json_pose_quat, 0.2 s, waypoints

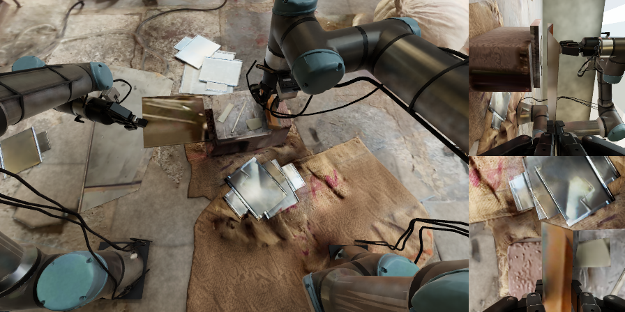R 477 -102 228, 0 0 -100, -16 99 0, 34. L 416 287 215, -30 -95 0, 0 0 100, 5. Camera 80 2 776, 38 1 -93, 1 -100 -1
{"right": {"position": [0.477, -0.102, 0.228], "rotation": [0.001, -0.080, 0.997, 0.000], "gripper": 0.034}, "left": {"position": [0.416, 0.287, 0.215], "rotation": [0.698, 0.699, -0.108, -0.107], "gripper": 0.005}}

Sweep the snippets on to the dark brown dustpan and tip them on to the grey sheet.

{"right": {"position": [0.473, -0.103, 0.217], "rotation": [0.001, -0.088, 0.996, -0.003], "gripper": 0.000}, "left": {"position": [0.420, 0.276, 0.196], "rotation": [0.698, 0.699, -0.110, -0.110], "gripper": 0.000}}
